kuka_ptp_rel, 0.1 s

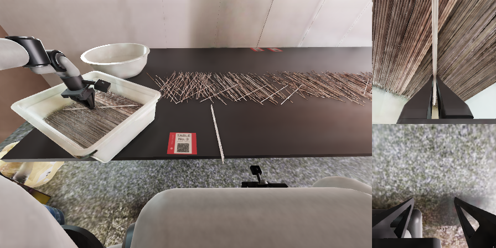R joints 43 25 13 -125 9 57 -9, 304 -290 -351, 37 0 -93, 0 -100 0, 89. L joints -82 64 -79 -67 8 -6 -75, 489 446 59, 0 0 -100, -100 -5 0, 6. Torso joints 160. Base. Camera 64 61 389, 70 0 -71, -1 -100 0

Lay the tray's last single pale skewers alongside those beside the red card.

L: PTP_REL {A1 -0.59, A2 0.03, A3 0.22, A4 0.20, A5 0.06, A6 -0.16, A7 -0.85}
L: GRIP(0.6)
